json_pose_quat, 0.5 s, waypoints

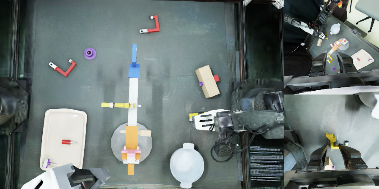R -44 -271 17, -5 1 -100, -9 100 1, 36. L -122 53 393, -4 -63 -78, -63 61 -47, 28. Camera -3 -2 699, 7 -5 -100, 0 -100 5
{"right": {"position": [-0.044, -0.271, 0.017], "rotation": [0.022, 0.044, -0.999, -0.006], "gripper": 0.036}, "left": {"position": [-0.122, 0.053, 0.393], "rotation": [0.129, 0.311, -0.889, 0.310], "gripper": 0.028}}

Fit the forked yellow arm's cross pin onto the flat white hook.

{"right": {"position": [-0.044, -0.275, 0.015], "rotation": [0.023, 0.046, -0.999, -0.005], "gripper": 0.031}, "left": {"rotation": [0.129, 0.312, -0.889, 0.310]}}
